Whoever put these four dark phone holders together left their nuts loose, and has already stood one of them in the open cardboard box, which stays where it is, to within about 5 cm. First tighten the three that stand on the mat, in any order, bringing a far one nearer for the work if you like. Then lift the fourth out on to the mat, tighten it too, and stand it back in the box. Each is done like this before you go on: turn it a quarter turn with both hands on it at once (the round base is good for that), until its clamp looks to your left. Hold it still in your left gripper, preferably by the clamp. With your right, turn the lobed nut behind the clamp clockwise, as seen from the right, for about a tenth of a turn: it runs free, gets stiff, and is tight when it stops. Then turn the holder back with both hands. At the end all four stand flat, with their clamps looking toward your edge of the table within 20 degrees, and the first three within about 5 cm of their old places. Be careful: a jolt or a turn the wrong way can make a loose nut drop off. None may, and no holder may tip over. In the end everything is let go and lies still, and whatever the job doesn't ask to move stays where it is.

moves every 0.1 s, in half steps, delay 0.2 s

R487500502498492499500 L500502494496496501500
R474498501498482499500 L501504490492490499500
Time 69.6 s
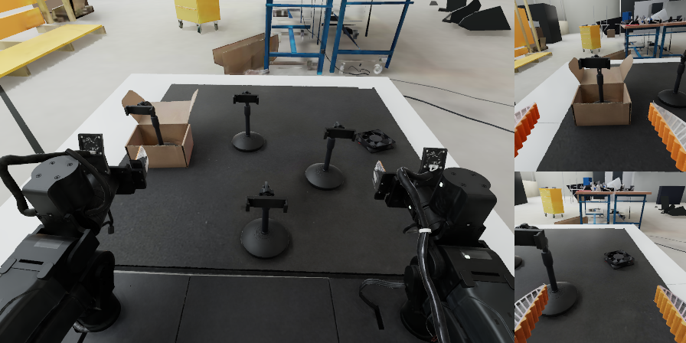C540 R576589363510510599600500490090 L427581368492499600599509508090

R453496502496468499500 L511496481488488498500
R437490503496456499500 L516478472487484495500
R427486503494450498495 L517462466487482493500
R420474503499446497495 L513460464486478491500
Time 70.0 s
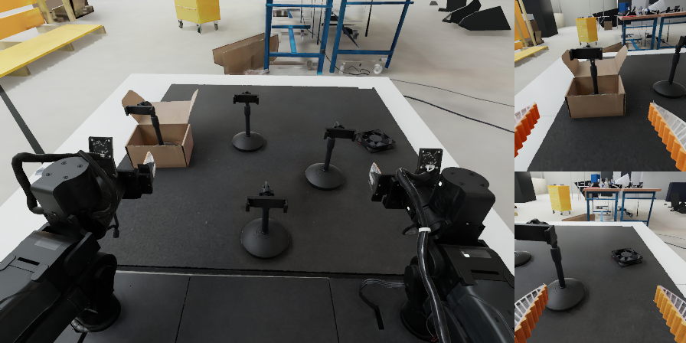C540 R572591364502513599600500498090 L432584367495505600599510505090

R416460504504442495494 L515472463484476492500
R416452504508442494500 L520476461483476494500
R416446504511440493500 L520476462483478494500
R418444505513440494500 L512474466487478493500
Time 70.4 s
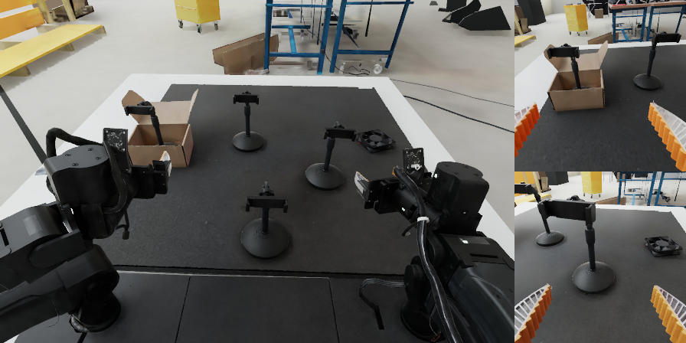C540 R563595364479523595598503521084 L443580361501514599600508498090

R416444504515440495495 L506476472490478492500
R414446503515440495495 L505480474492480493500
R415448501515438493495 L507480475492482493500
R418450503515440493500 L509480476491484495500
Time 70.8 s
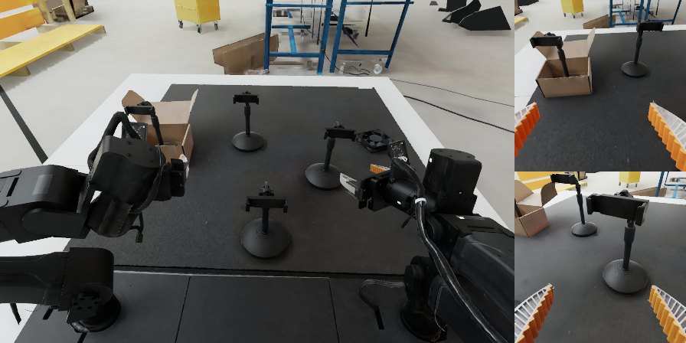C540 R552595365456529585589505545080 L452578356501525597600507498090

R419452501513440492500 L516478472491486495500
R417456500513440494500 L522478468489488496500
R426458499515444495495 L534478463486490497500
R435464498512450496495 L541482462482492498500
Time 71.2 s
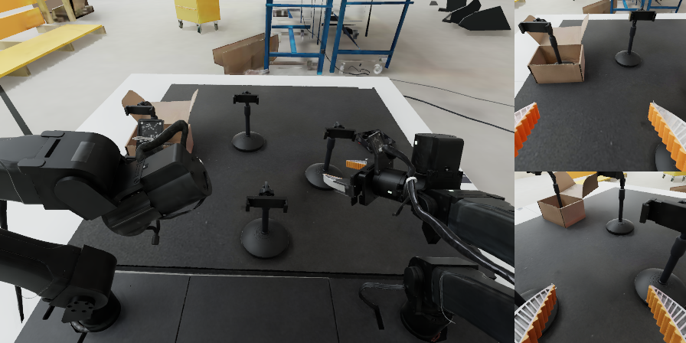C540 R541594366435533569574505567077 L460577352499534594600504499090

R443468494512456496500 L544484460480492497500
R447466494511460498500 L548488460478494501500
R451474493507462498500 L551486459478496503500
R456480493503464499500 L555490458477500505500
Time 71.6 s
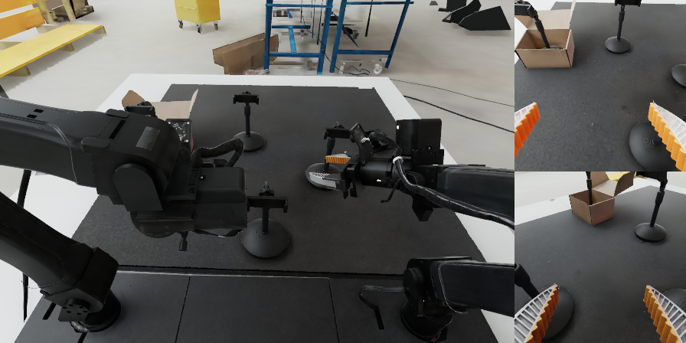C540 R533593367423535554558504581073 L472576346499545589600502500090

R465482490503472499500 L535490468485500507500
R470482489502476501500 L535492468484500509500
R474484489502480501500 L542492466483502511500
R476486491501480503500 L557492461480502510500
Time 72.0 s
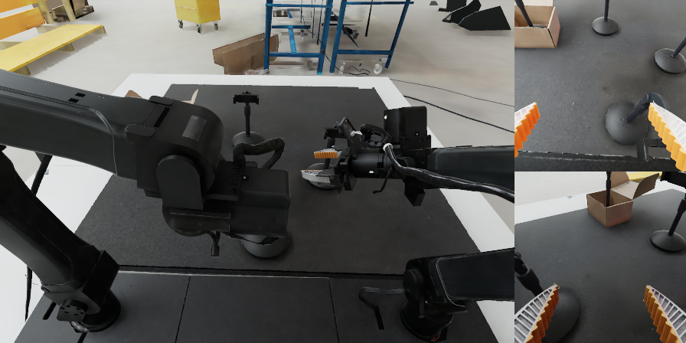C540 R528592368418536544548502588073 L483576339501555583600498500090

R479484493501484503500 L537492469486502510500
R484484492501486503500 L528494474488502510500
R486482491501488503500 L521492476490502511500
R486482491501490503500 L527490478492502512500
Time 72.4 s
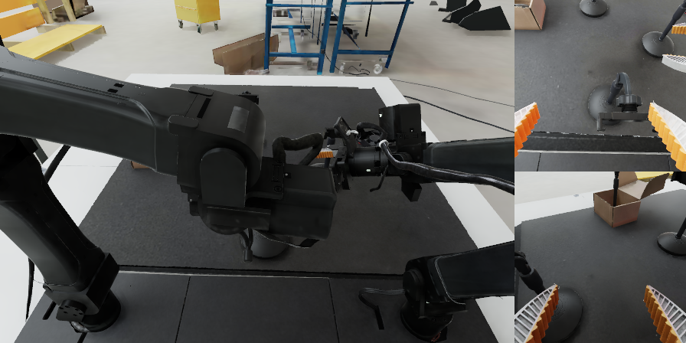C540 R526592368416537540544502590073 L493577334503564577600497499090

R488484492501490503500 L522492480493502513500
R488484492501490503500 L512492483495502513500
R491486495501492503500 L502492488498502512500
R494492494 L499490491500502513500
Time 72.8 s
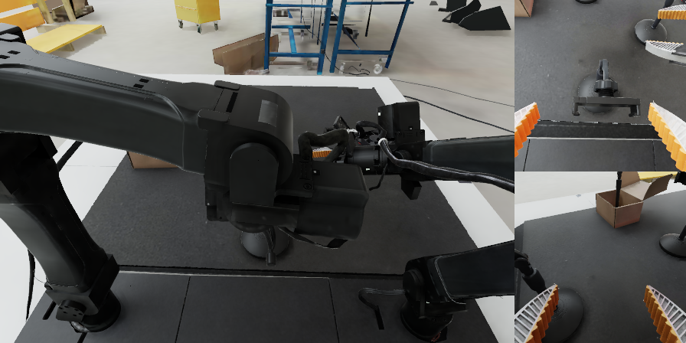C540 R525591368415536539542502591073 L500577331504569572600496499090

R496498494 L498488493500502513500
L502488494502502511500
L502488494502502511500
L502490494502502513500
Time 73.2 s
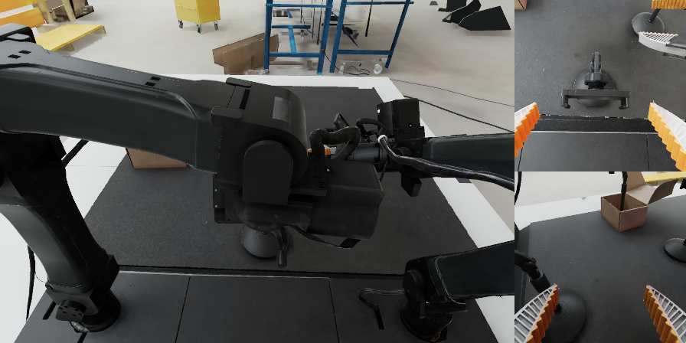C540 R524590367414536536539502592073 L503577329504571570600495499090

L498490495502502513500
L492490497504502512500
L485490499506502513500
L485490499506502513500
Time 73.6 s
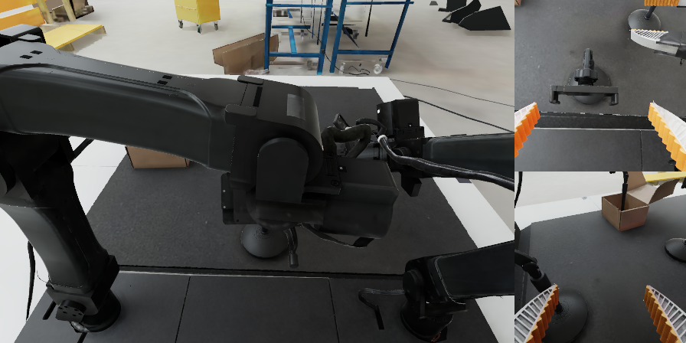C540 R524590367414536536539502592073 L505577328505572569600495499090

L485488501506502513500
L485488501506502513500
L487490502506500513500
L488492504505500510500
L490494505504500506500
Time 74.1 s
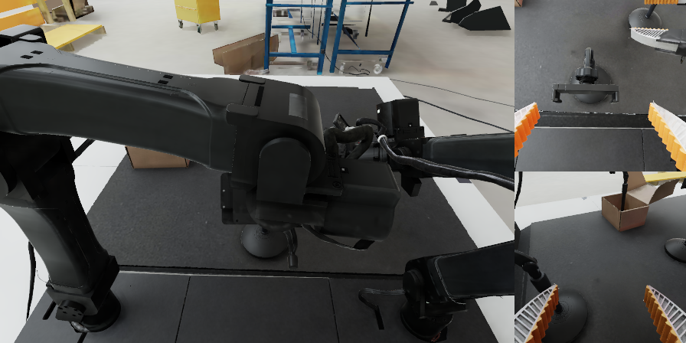C540 R524590367414536536539502592073 L505577328504572569600497498090

L492494506
L496496505
L499496504
L499496504
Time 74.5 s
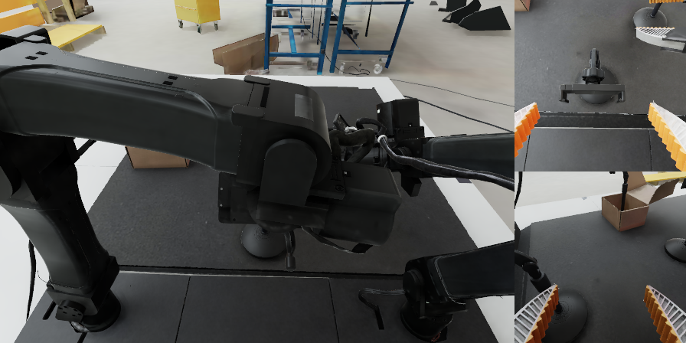C540 R524590367414536536539502592073 L504576328501572570600501498090

hold
hold
hold
L502506511
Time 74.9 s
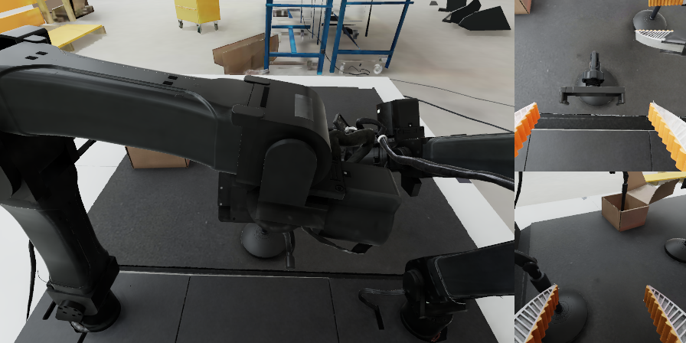C540 R524590367414536536539502592073 L504576328501571570600501498090

L505512523499502497500
L503526533
L505532540500502494500
L508522531499500491500
L514520520500502489500
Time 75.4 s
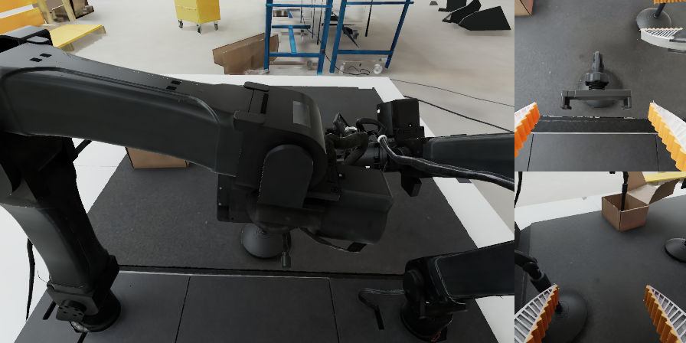C540 R524590367414536536539502592073 L502579331499571571600504498090

L517522512500502489500
L513520511499502491500
L513518511500500489500
L513516511500500489500
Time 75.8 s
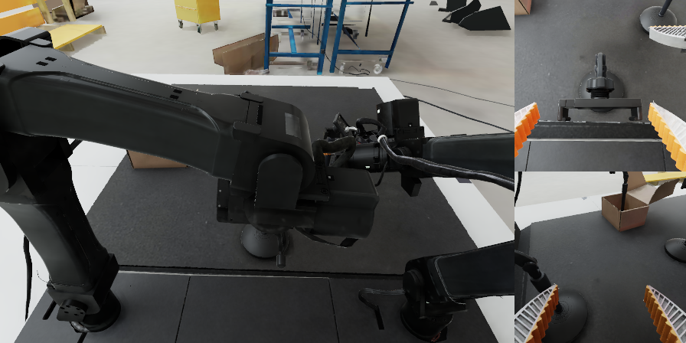C540 R524590367414536536539502592073 L502583333499571571600504497090

L511518510499500491500
L511514510499500491500
L511512510499500491500
L509514510499500491500
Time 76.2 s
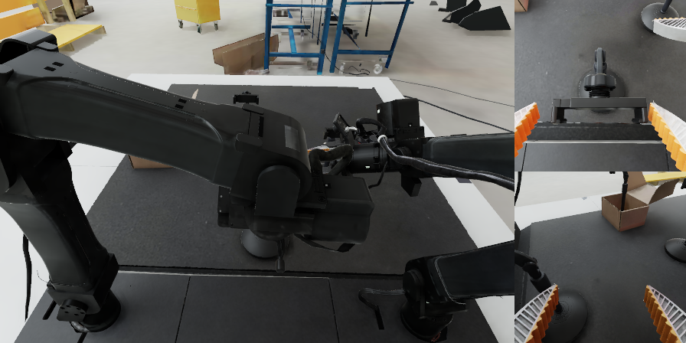C540 R524590367414536536539502592073 L502586333499571571600504497090

L507516511498500493500
L507512511498500493500
L509506510499500491500
L510502508499500491500
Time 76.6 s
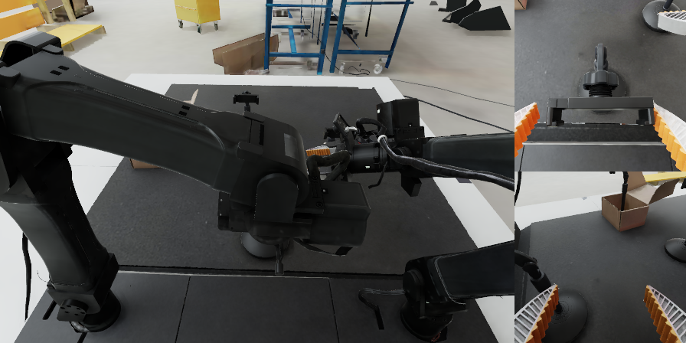C540 R524590367414536536539502592073 L502588334499571571600505497090

L510500508499500491500
L508500507499500491500
L508500507499500491500
L509498505500500494500
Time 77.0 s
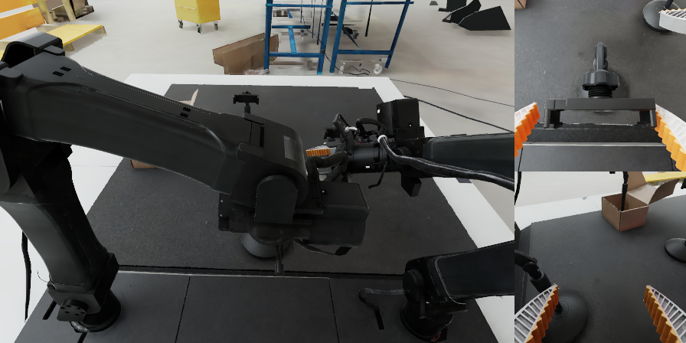C540 R524590367414536536539502592073 L502589334499571571600504497090

L508498503
L504500499
hold
hold
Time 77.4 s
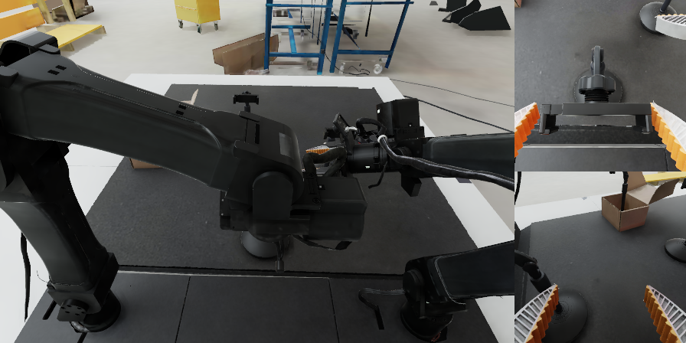C540 R524590367414536536539502592073 L503589335501571571600501497090

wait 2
L500500500500500500487
L500500500500500500487
L500500500500500500493
hold
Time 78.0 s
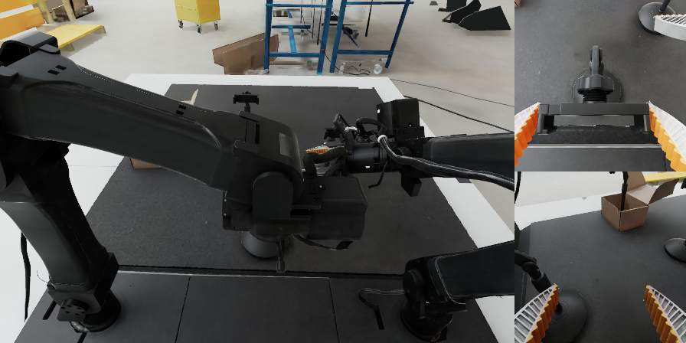C540 R524590367414536536539502592073 L503589335502571571600501497081

hold
hold
L500500500500500500494
L500500500500500500494
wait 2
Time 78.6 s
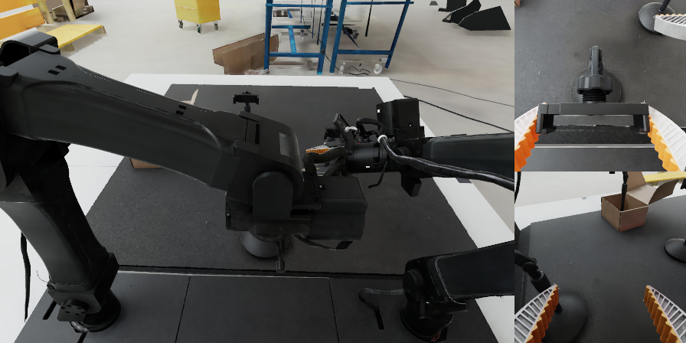C540 R524590367414536536539502592073 L503589335502571571600500497074

hold
hold
L499500502500500500484
L501500503500500500484
L505498504501500496485
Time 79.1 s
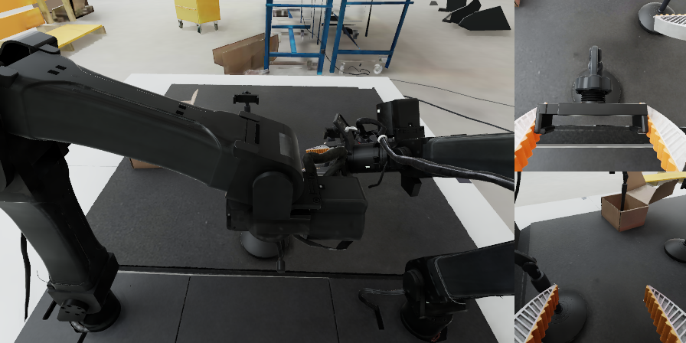C540 R524590367414536536539502592073 L503589335502571571600500497073

L509496505503500492490
L506482506505500493490
L504470506505500493490
L499448504503498497490
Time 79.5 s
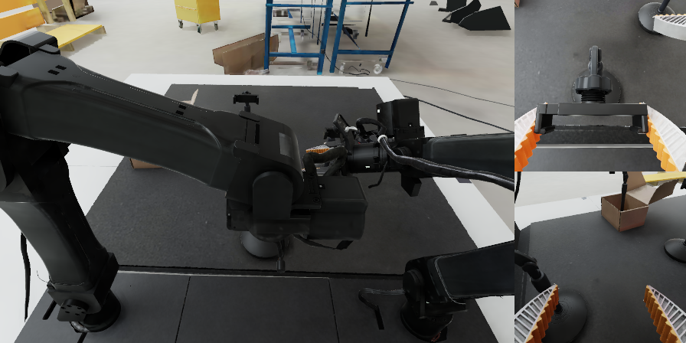C540 R524590367414536536539502592073 L503589335502571571600500497073

L495426502502498501490
L496416501
L493426502501498503490
L488454504502498507490
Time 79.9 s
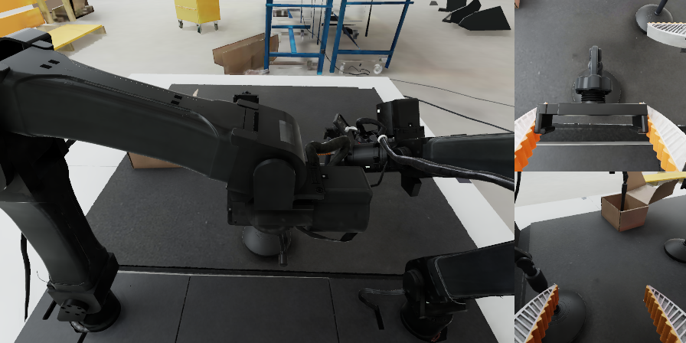C540 R524590367414536536539502592073 L504584335503572570600499497073

L486472503502498507490
L488482504504500506490
L492484504
L494482504
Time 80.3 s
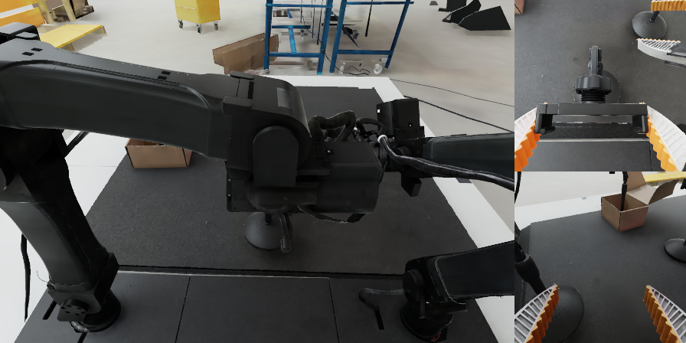C540 R524590367414536536539502592073 L504579334503572569600499497073

L494482504
L496482505
L499486504
L501490504
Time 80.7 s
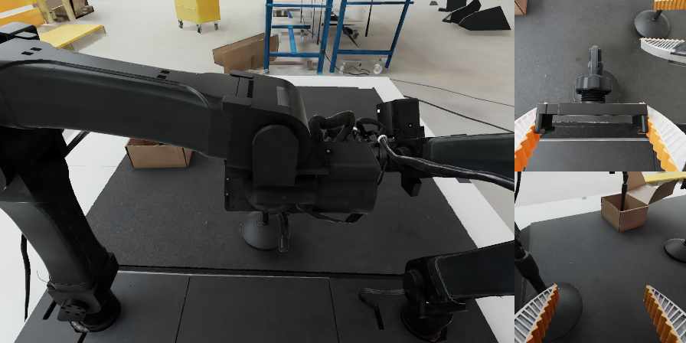C540 R524590367414536536539502592073 L503578334502572569600501497073

L501492504
L501494504
L501496503
hold
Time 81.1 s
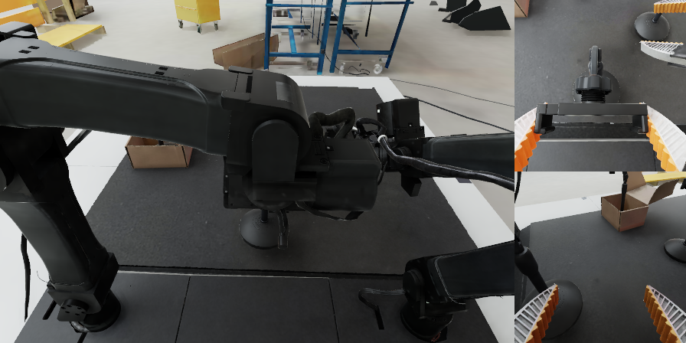C540 R524590367414536536539502592073 L503577335501572570600501497073

hold
hold
hold
hold
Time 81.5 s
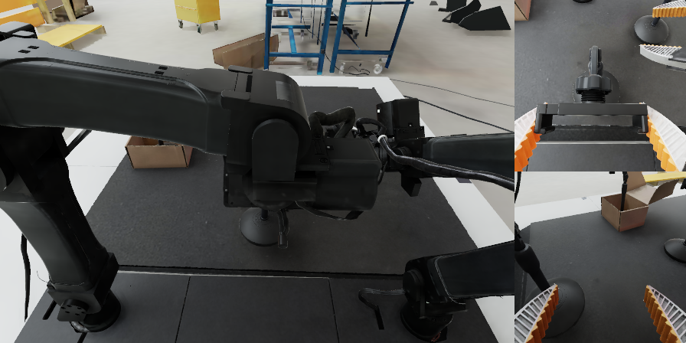C540 R524590367414536536539502592073 L503576335501571571600501497073

L497500514
L494500530498504499490
L474500548
L457502561498508499490
L462502546499510497490
L460502535499510497490
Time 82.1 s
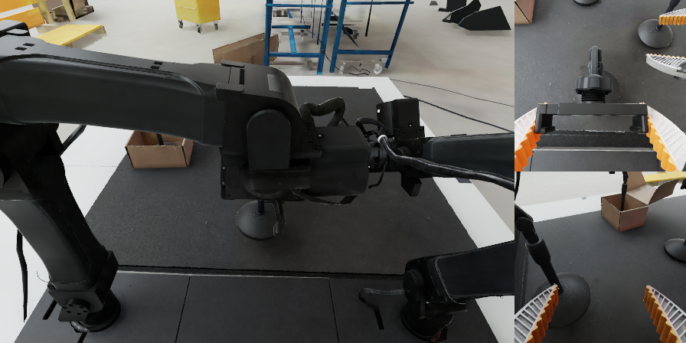C540 R524589367414536536539502592073 L500576340500571571600502498073

L458506529497510497490
L463508525498510495490
R485504501501494498500 L463508521496508494490
R471508504499488496500 L468510512496508494490
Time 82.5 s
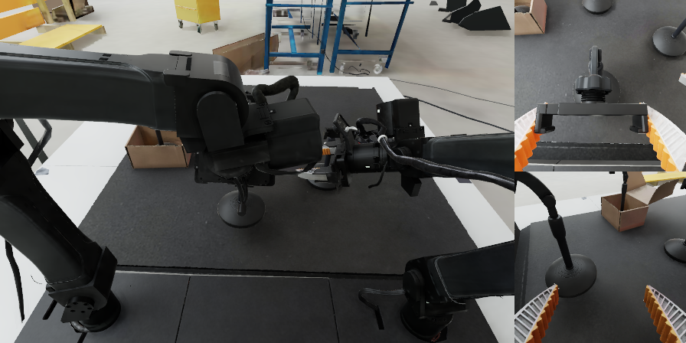C540 R524589367414536536539502592073 L489575347499570571600504498073

R444514508498476493500 L471512509494510492490
R428524510495470490500 L471514509494510492490
R442526507497474490500 L485514505494510492490
R441530504496474488500 L487522508495510490490
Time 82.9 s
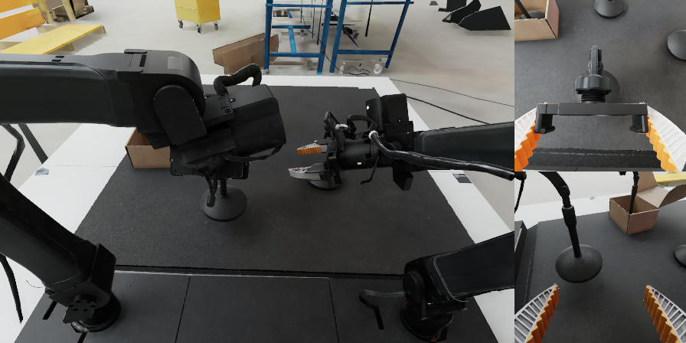C540 R518589367411537529531501595073 L479575350498570572600505497073

R437534503495470485500 L483530511496510488490
R436536500492470487500 L481532510494510487490
R436542496491468484500 L488538509496510488490
R437546492489468483500 L504544508497510486490
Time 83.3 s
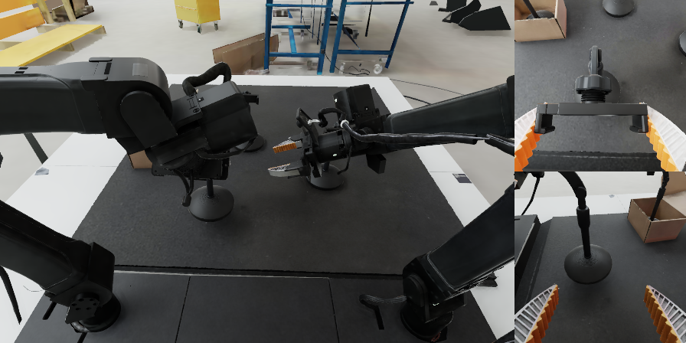C540 R506590370409540515515498599073 L471577352498570571600506497073

R439544493489468483500 L514548507497508484490
R448544490488472485500 L524540504497508484490
R462544488486476485500 L530528504498508482490
R469542487486478486500 L535522504499508480490
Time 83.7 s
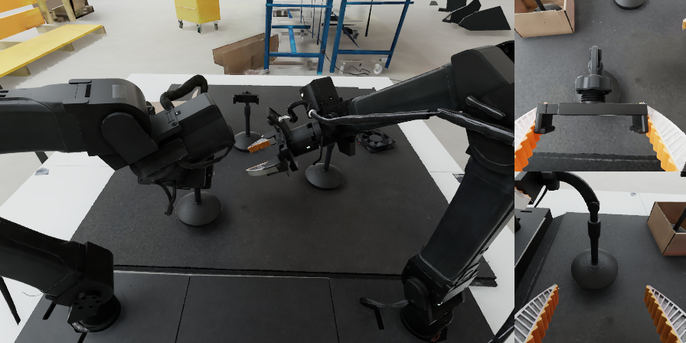C540 R494592372410544501499497600073 L465583352496571571600508497073

R473540486486482486500 L533520503498506482490
R481540482485484488500 L531518503498506482490
R487538483486488491500 L529516502497506484490
R490536486486490491500 L529518502497506484490
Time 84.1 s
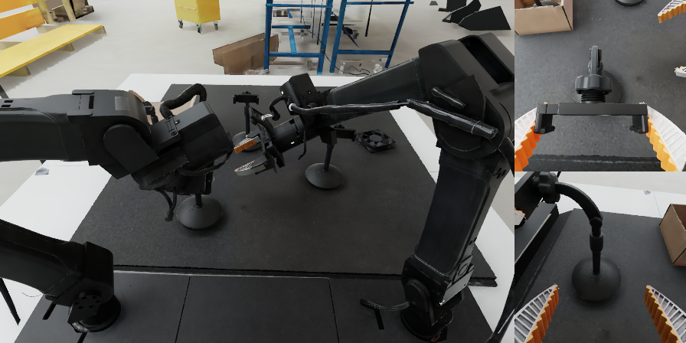C540 R487593373412547492489496599073 L465586353497571571600508496073

R490534486486490491500 L527518501497506484490
R489532490486490491500 L527518501497506484490
R490534488486490491500 L527516501497506484490
R495536485486492493500 L529514502497506484490
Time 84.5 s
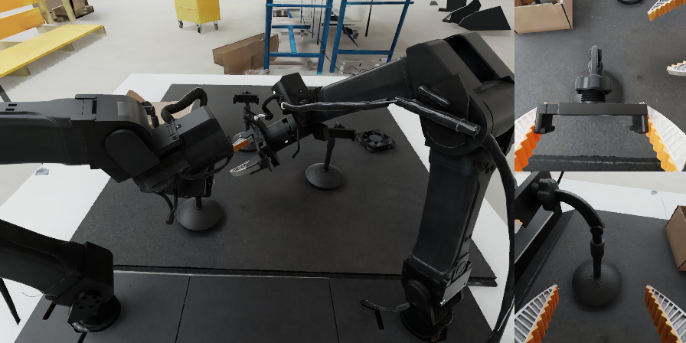C540 R484594373413549489485496599073 L465588352497571571600508496073

R502536484486494493500 L527514501497506484490
R504534482486496493500 L527514501497506486490
R505532485486496493500 L527512501497506486490
R505532485486496493500 L527512501497506486490
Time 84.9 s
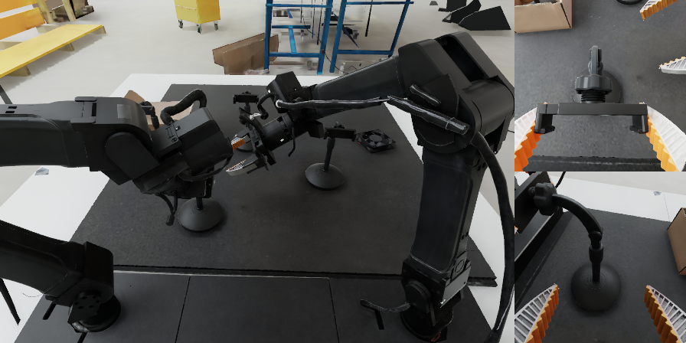C540 R482594374414549487483495598073 L465588353498570571600507496073

R504532484486496493500 L527512501497506486490
R503528486487498495500 L525512501496506488490
R502516488491498497500 L523510500495506490490
R501506492 L520508499494504492490
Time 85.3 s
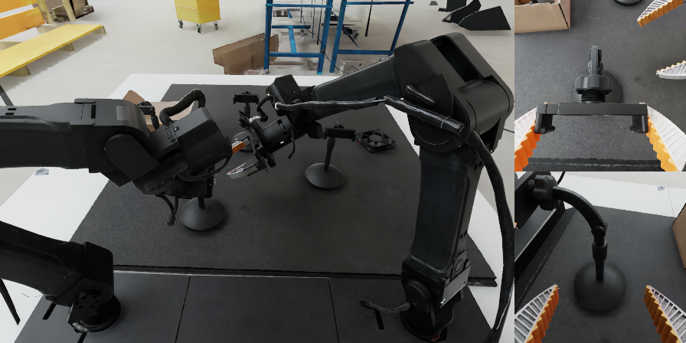C540 R483596373415551485482499598073 L466588353499570572600505496073

R500502494 L514508497496504494490
R499502496 L508508494
L504506495
L499506496
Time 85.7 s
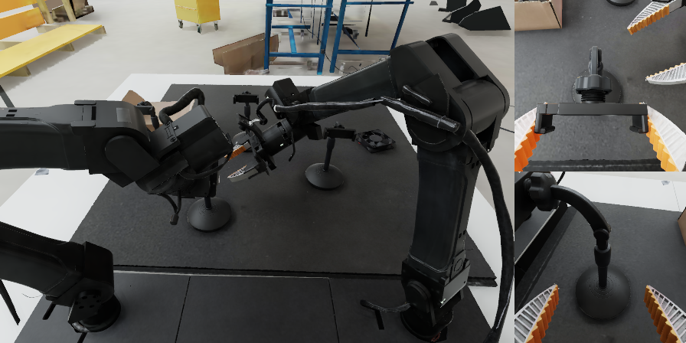C540 R483598372416551484482501598073 L468589353503570571600501494073

L499506496
L499506496
R491506495500492500495 L499506496
R483512489498484499495 L499506497
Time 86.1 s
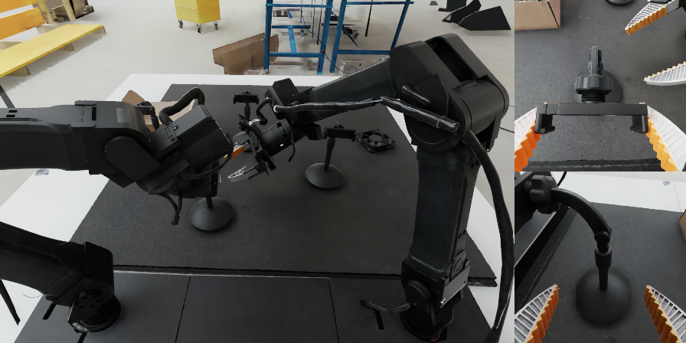C540 R483598372416551483482502598073 L468589353504570571600501494073

R461518490498472499492 L497506497
R446520489500462500495 L499506497
R441524485501460503490 L499504496
R445528476500462500492 L499504497
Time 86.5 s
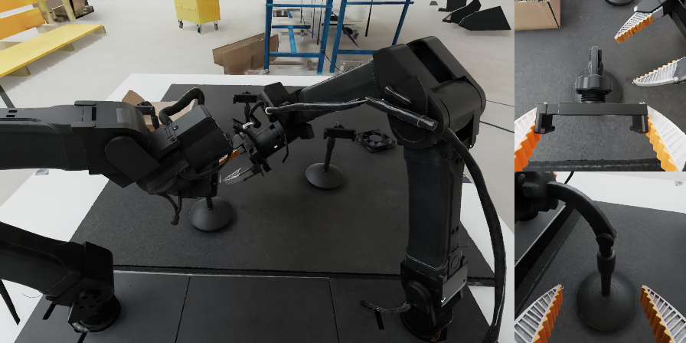C540 R478600372418551475473502596065 L468589353504570571600501494073

R461526473498472499491 L499504497
R469520478498478499495 L497504497
R486508485498488499467 L499504497
R496500494498494499469 L499504497
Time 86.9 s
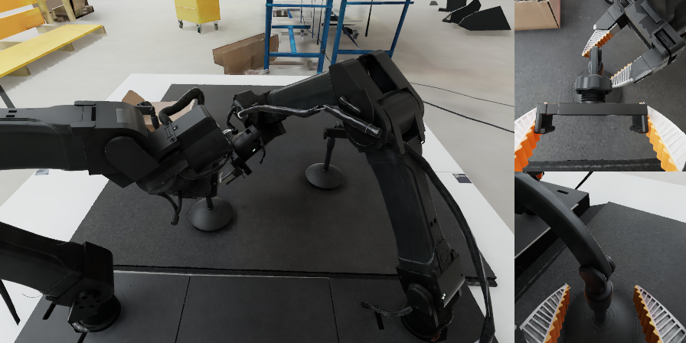C540 R468605370423551461455501590054 L468589353504570571600501494073

R503498497498498499472 L496504499
R504496499498500499487 L496504499497500503490
R504488499496500499493 L494494498
R504478499496500499495 L495484496
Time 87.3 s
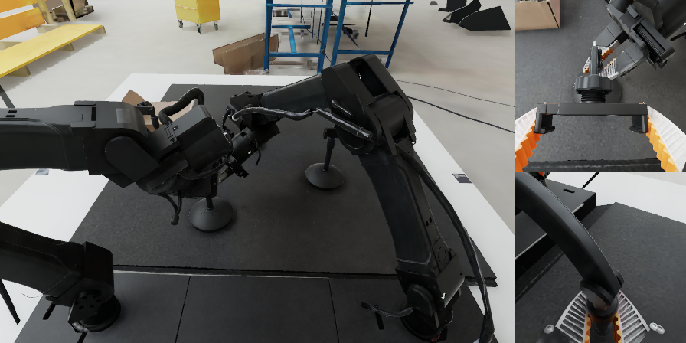C540 R467606368425551458452501588016 L468589353504570571600501494073

R502466501498500499495 L498472495
R501454504498502499495 L501460496
R496450511501510503505 L501458498499510504490
R491450518504516506500 L497462501501516504490
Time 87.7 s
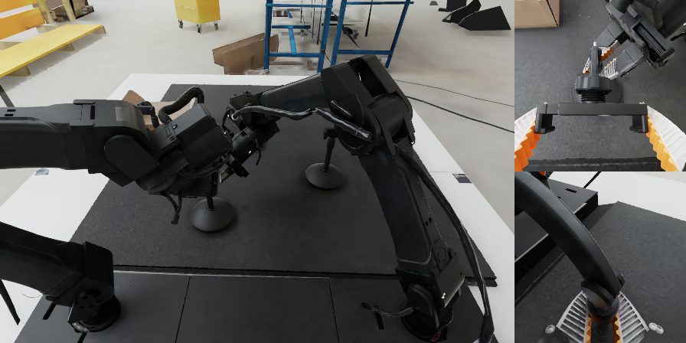C540 R467606368426551457451503587016 L468588353505571570600499494073

R491456524506528506500 L497468503501528504490
R492452527506538506500 L496468501503540503490
R493450531511548506500 L490470503505550504490
R490452539513554507500 L490472505509556503490
